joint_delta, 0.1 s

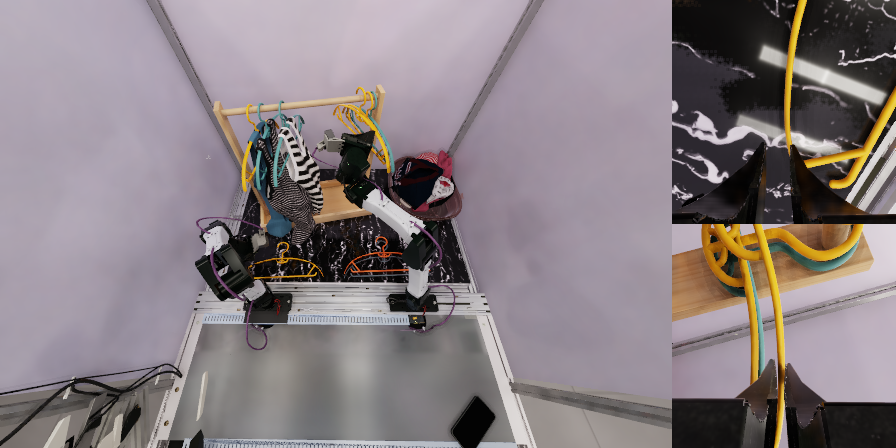R joints 44 110 110 21 59 -100, 453 -98 495, 94 -28 20, -24 -12 96, 5. L joints 36 81 49 -67 26 107, 182 393 62, 16 -42 -89, -93 -36 1, 16. Camera -180 12 952, 52 1 -86, 1 -100 -1

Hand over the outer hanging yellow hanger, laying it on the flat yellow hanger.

R509496527478508493495 L500500500500500500501
